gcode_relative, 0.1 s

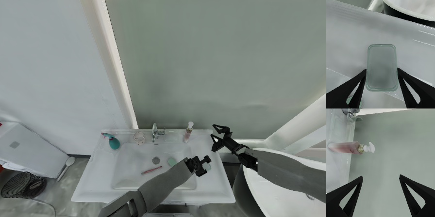R 541 -265 457, 86 46 -21, 18 10 98, 89. L 425 -230 167, 21 -59 -78, -94 -34 1, 71. Base. Camera 159 58 1039, 71 -1 -71, 0 -100 1

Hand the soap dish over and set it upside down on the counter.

T1 G91 G1 X0.0 Y0.0 Z0.0 A0.0 B0.0 C0.0 S89.9
T2 G91 G1 X0.2 Y-0.2 Z0.3 A0.0 B0.0 C0.0 S61.8
